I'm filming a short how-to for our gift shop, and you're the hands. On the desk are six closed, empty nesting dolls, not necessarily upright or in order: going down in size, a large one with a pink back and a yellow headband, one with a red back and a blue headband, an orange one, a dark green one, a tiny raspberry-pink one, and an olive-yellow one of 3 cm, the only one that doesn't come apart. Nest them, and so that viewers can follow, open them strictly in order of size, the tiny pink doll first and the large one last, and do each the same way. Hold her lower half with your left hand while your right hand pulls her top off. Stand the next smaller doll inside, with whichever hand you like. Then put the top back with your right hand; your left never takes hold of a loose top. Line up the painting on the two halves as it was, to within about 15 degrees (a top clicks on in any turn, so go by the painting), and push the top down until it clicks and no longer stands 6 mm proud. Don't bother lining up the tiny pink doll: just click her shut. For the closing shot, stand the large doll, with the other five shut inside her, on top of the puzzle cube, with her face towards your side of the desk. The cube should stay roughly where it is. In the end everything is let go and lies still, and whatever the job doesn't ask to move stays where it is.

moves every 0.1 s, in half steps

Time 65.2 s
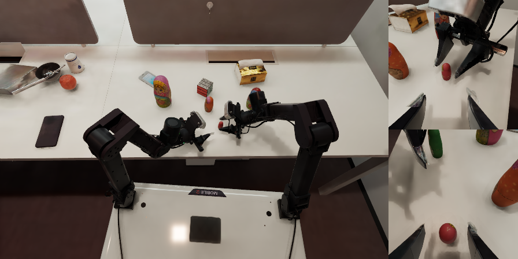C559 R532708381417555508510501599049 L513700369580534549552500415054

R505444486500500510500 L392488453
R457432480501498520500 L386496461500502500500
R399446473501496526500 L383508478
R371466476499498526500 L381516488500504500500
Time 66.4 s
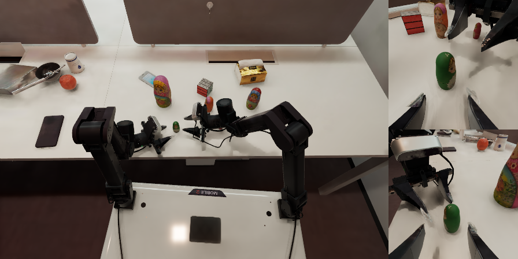C559 R491700375405529508508500600049 L474711372582531549551500414054

R498498504
hold
hold
hold
hold
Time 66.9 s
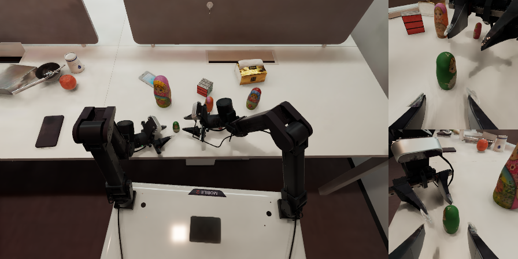C559 R491700375405529508508500600049 L474711372582531549551500414054

hold
hold
hold
hold
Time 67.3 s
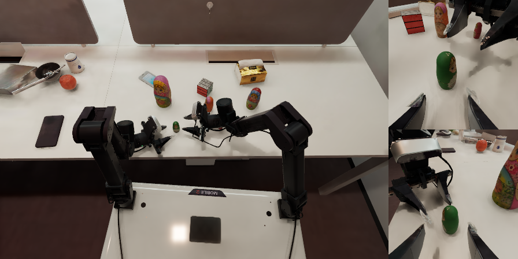C559 R491699375405529509509499600049 L474711372581531549551500414054

R492502500 L506504504
R482506501 L514508509
R466508504 L527514519
R456508506 L533516526
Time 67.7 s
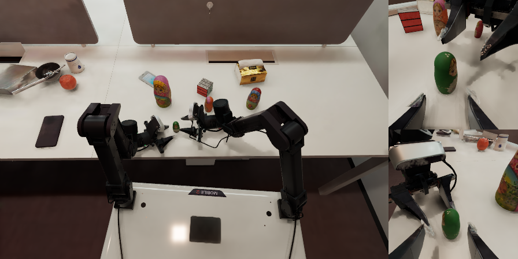C559 R487701376405529508509500600049 L477713374582532548551499414054

R456506508 L535512526
R460504506 L533506524
R470500507 L525504517
R480500505 L517502513
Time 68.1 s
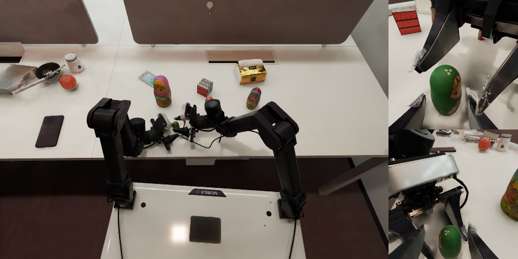C559 R480703376405529508509499600049 L483715378581532549551500414054

R490500504 L508500506
R496498502 L504500502
hold
hold
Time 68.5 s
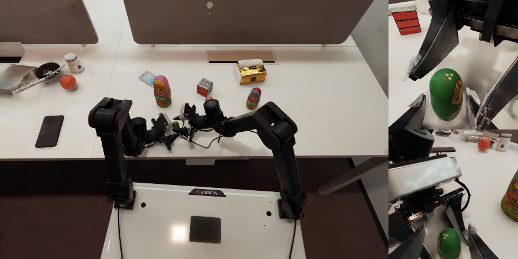C559 R479703377405529509509500600049 L483715379581532549552500414054

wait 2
R500500502
R500504504
R502504504
R502506504
R502504502
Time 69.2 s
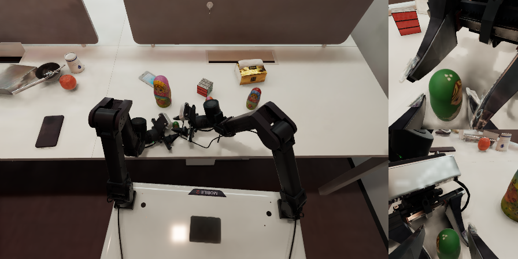C559 R479703377405529509509500600049 L484715379581532549552500414054

hold
hold
hold
R500500500500500502461 L500500500500500500460
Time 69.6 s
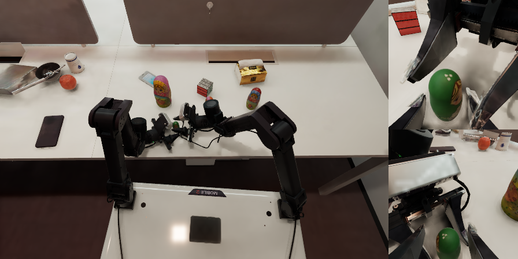C559 R479704377405529509509500600043 L484715379581532549551500414048

R500500500500500502461 L500500500500500500460
R500500498500500502474 L500500500500500500473
R500500498500500500487 L500500500500500500486
R500500498500498500487 L500500500500500498487
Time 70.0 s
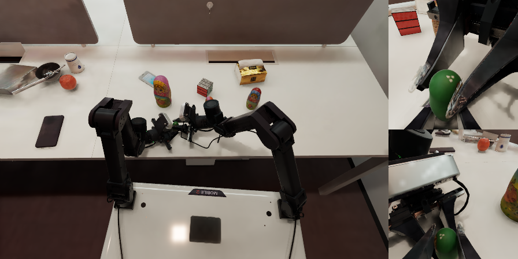C559 R479703377405529509509500600024 L484715379581532549552500414028

R502500498500500500487 L500500500500500500487
R500500498
hold
hold
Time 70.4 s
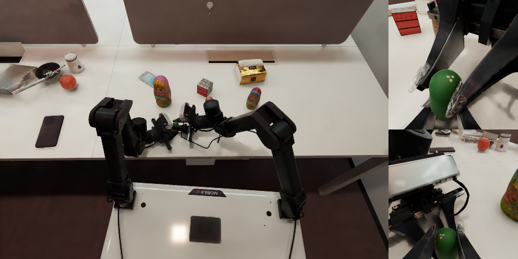C559 R479703377405529509509500600024 L484715379581531549552500414028

hold
R502496500 L500502500
R502492500 L500506500
R500480498 L500506500
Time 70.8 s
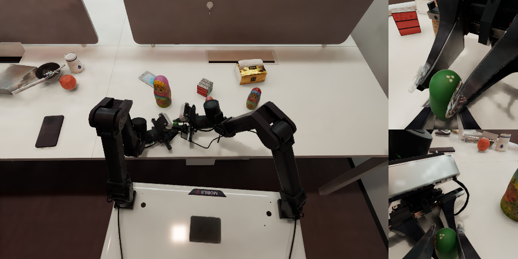C559 R479703377405529509509500600024 L484715379581531549552500414028

R500470498 L498504500
R500454500 L498504500
R500444502 L498506500
R512444505 L498502500
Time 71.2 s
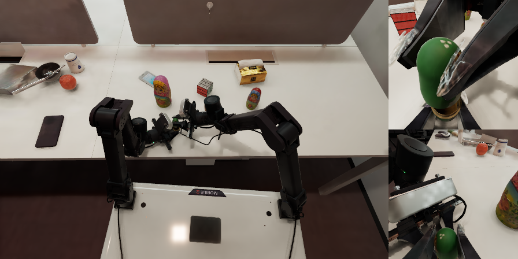C559 R479697377405529509510499600024 L484715378582531548551500414028

R524446509 L496500500
R557450525
R584452538
R606454549
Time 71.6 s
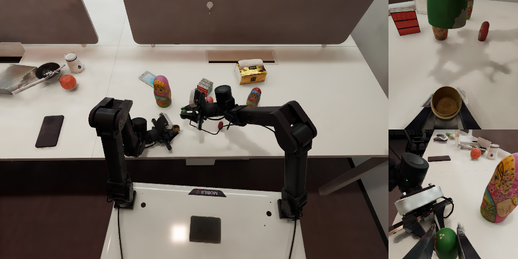C559 R491687383405528510511500599024 L484715378582531549551500414028

R614456549
R614454547
R614452545
R598460535
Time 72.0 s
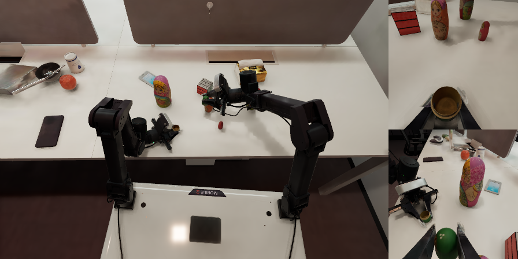C559 R513679395405528511512500599024 L484715378581532549551500414027

R583466526498494500490
R557478513498494500490
R534486504498494500490
R514498497
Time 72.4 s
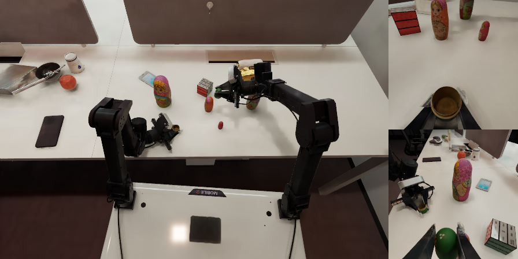C559 R524674399405528511511500599024 L484715378581532549551500414027

R504500496
R500498494
R500498496
R500498496
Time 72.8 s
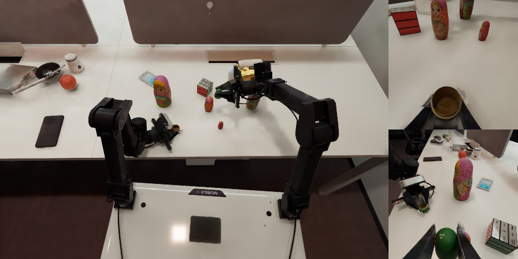C559 R524674399405529510510500599024 L484715378581532549551500414027

R500498496
R500498496
R500498496
hold
hold
